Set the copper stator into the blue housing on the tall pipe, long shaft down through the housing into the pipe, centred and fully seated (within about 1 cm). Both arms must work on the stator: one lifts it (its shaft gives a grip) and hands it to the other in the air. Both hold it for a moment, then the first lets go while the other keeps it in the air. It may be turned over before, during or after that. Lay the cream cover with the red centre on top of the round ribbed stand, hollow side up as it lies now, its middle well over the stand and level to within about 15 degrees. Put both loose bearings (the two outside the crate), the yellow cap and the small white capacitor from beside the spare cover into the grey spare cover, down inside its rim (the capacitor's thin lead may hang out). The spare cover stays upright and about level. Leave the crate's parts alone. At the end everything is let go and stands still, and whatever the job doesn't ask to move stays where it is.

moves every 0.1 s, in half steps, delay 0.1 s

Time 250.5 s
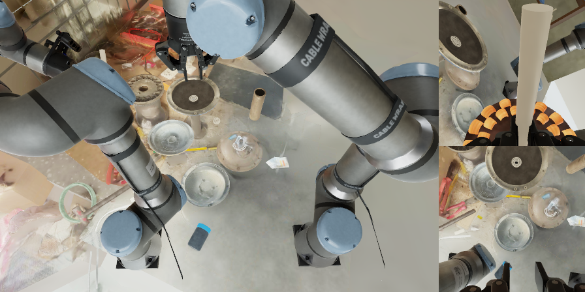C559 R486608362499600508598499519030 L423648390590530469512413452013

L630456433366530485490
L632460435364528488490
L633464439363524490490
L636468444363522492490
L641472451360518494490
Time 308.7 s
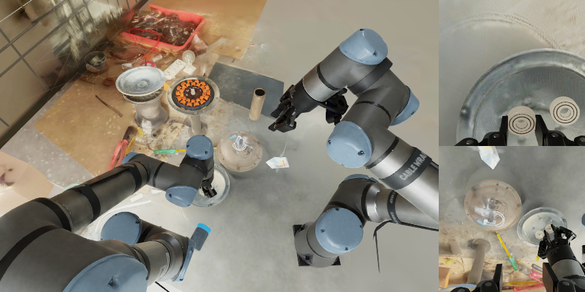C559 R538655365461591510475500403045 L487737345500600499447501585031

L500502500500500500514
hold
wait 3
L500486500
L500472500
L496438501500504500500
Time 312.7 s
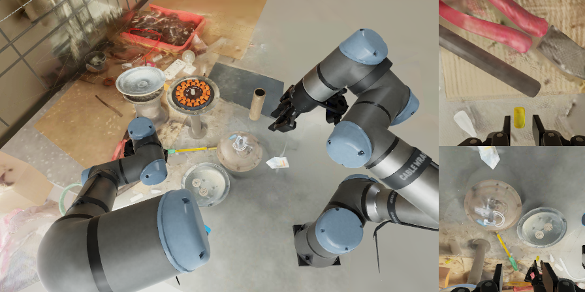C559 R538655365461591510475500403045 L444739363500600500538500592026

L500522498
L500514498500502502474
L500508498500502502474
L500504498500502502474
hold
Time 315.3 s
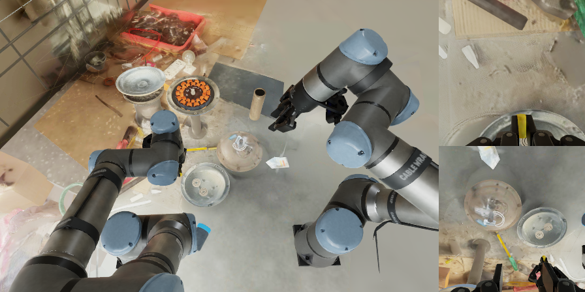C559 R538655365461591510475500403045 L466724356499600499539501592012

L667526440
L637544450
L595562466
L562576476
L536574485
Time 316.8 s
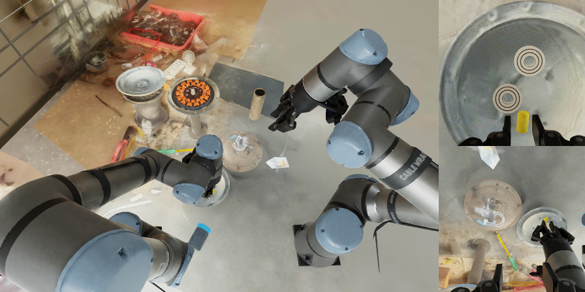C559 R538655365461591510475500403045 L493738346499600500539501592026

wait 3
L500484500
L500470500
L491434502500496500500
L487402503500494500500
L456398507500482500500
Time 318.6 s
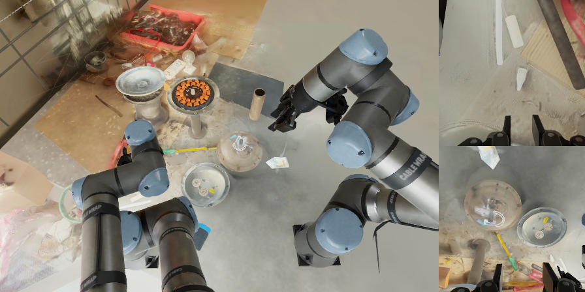C559 R538655365461591510475500403045 L445723347499600499473501596026

L390514477500454500500
L430510484500470500500
L459506490500484500500
L479504494500492500500
L491502496
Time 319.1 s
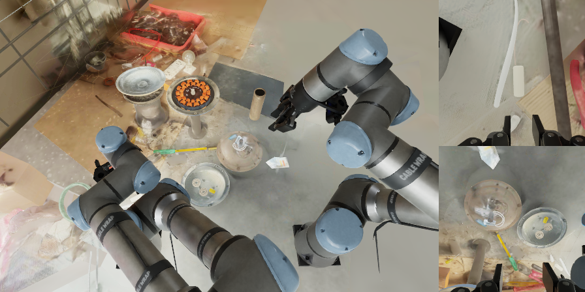C559 R538655365461591510475500403045 L430725344500600499452501588026

L496500499
hold
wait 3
L498510500
L496522499
L491546496
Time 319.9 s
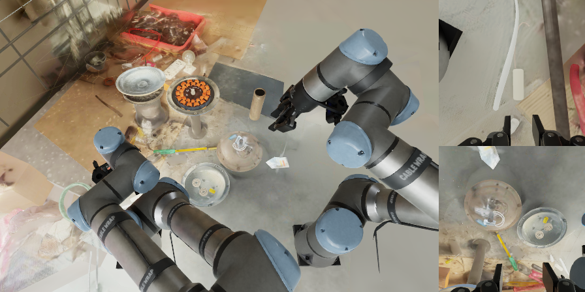C559 R538655365461591510475500403045 L429725344500600499451501587026

L487568495500498500500
L487572495
L489572496
L491564496
L494560499
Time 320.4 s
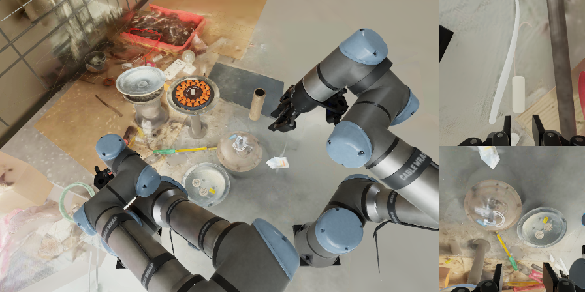C559 R538655365461591510475500403045 L427734343500600499451501587026

L496550499
L498544500
L500530500
L500520500
L500512500500500500475
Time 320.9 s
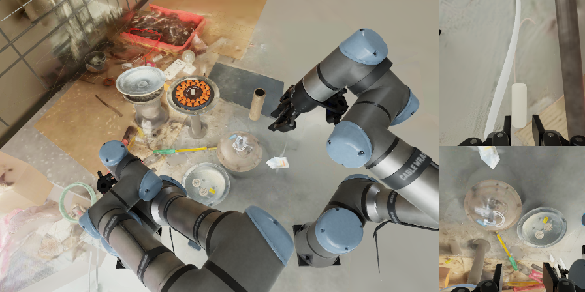C559 R538655365461591510475500403045 L426741343500600499450501587026

L500508500500500500475
L500504500500500500475
hold
L500502500500500500484
L500502500500500500485
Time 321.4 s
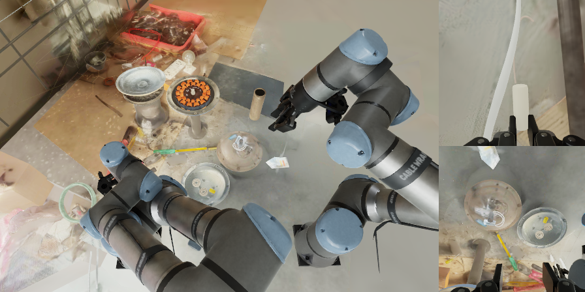C559 R538655365461591510475500403045 L426742343500600499450501587016

L500502500500500500485
L500502500500500500485
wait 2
L504496511
L508492522
L516466530
L521440535
L539410537
L556388534
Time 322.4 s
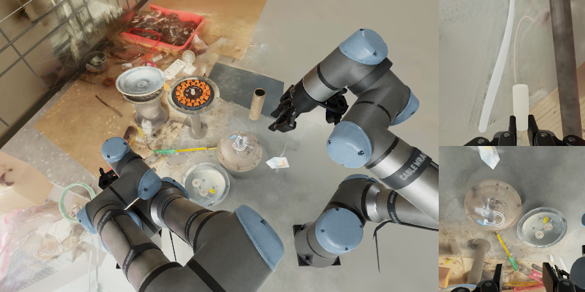C559 R538655365461591510475500403045 L428739346500600499450501587015

L596400532
L630418531
L672444529
L705466528
L727480528
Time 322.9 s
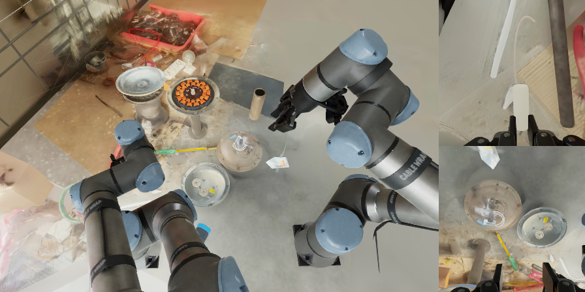C559 R538655365461591510475500403045 L443726351500600499450501587015

L739488529
L740494527
L736496524
L702516519
L668532516
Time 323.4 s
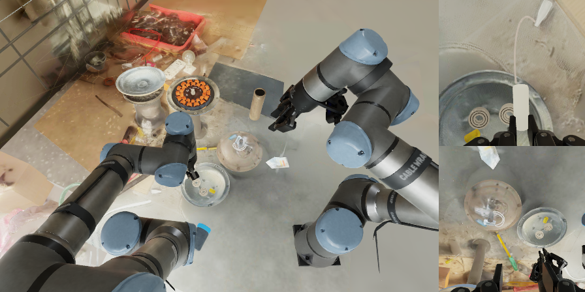C559 R538655365461591510475500403045 L477724356500600499450501587015

L620556510
L580572506
L548572504
L526568503
L512550500
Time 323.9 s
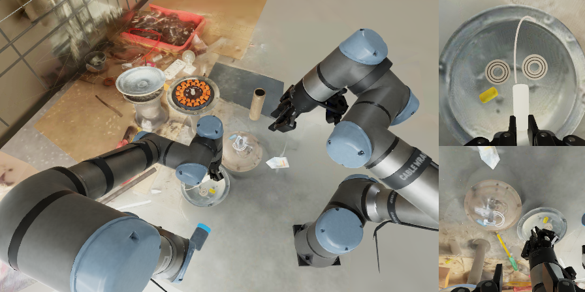C559 R538655365461591510475500403045 L494732358500600499450501587015

L506532499
L504518499500500498514
L502510498500500498514
L502504498500500498514
L502502500500500500514
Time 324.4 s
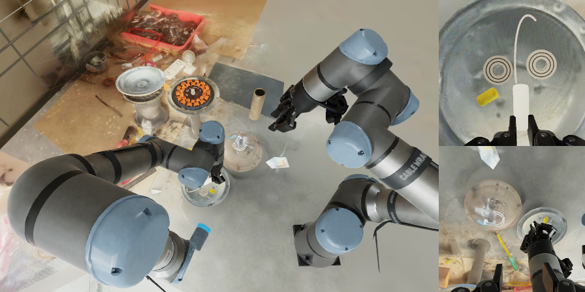C559 R538655365461591510475500403045 L495737358500600499450501587015

L500500500500500500514
hold
hold
hold
L500486500
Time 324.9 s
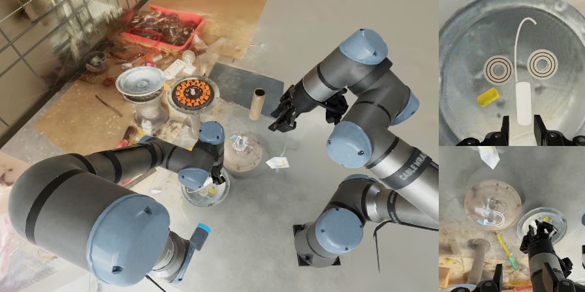C559 R538655365461591510475500403045 L495738358500600499450501587029

L500472500
L500438500
L500408500
L500378500
L500356500
L500344500
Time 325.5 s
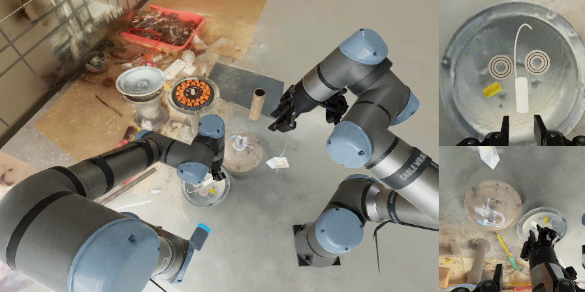C559 R538655365461591510475500403045 L495728358500600499450501587029

L500340500
L498364498
L498390498
L498426498
L498456498
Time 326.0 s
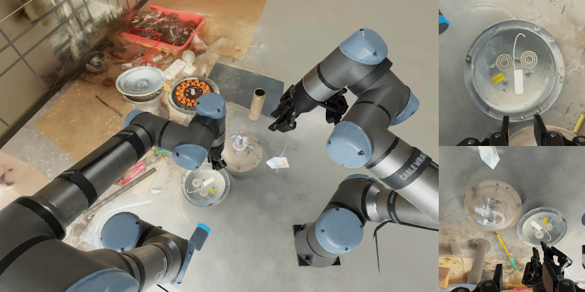C559 R538655365461591510475500403045 L495707358500600499450501587029

L500476500
L500488500
L500494500
hold
hold
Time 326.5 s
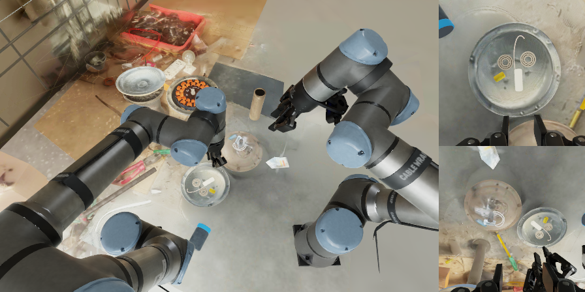C559 R538655365461591510475500403045 L495703358500600499450501587029

hold
hold
hold
hold
hold
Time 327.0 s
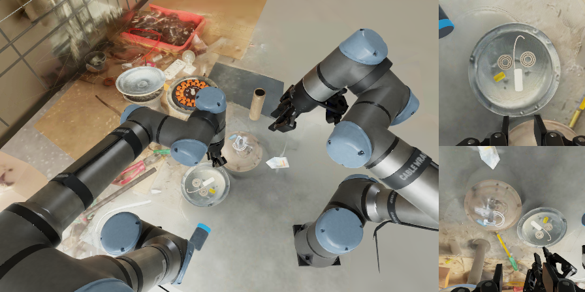C559 R538655365461591510475500403045 L495703358500600499450501587029

hold
hold
hold
hold
hold
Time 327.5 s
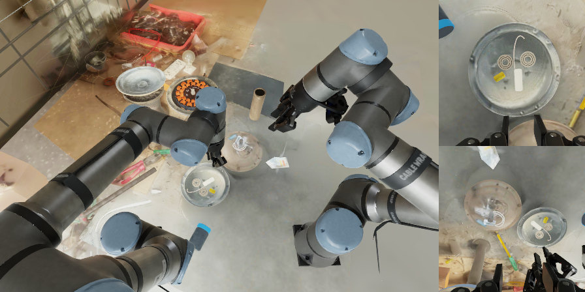C559 R538655365461591510475500403045 L495703358500600499450501587029

hold
hold
hold
hold
hold
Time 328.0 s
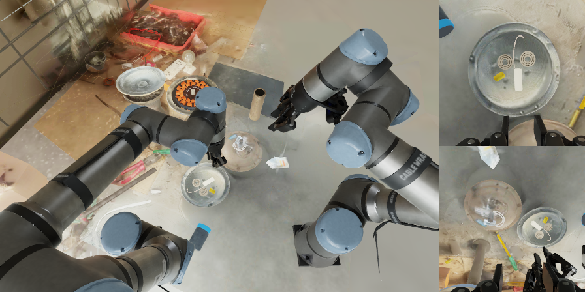C559 R538655365461591510475500403045 L495703358500600499450501587029

done
